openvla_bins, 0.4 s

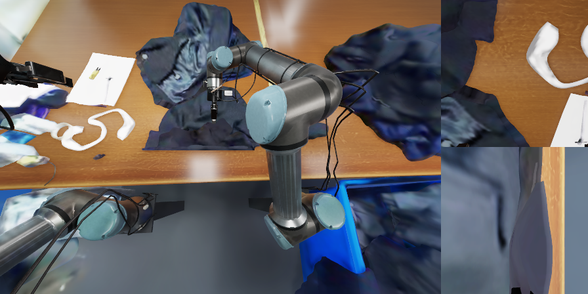R -34 -120 748, -3 96 26, 2 27 -96, 9. L -456 -174 392, -3 -15 99, -100 3 -3, 88. Camera 744, 3 -34 -94

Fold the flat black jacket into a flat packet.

128 127 131 126 128 129 1 128 128 128 128 128 128 255
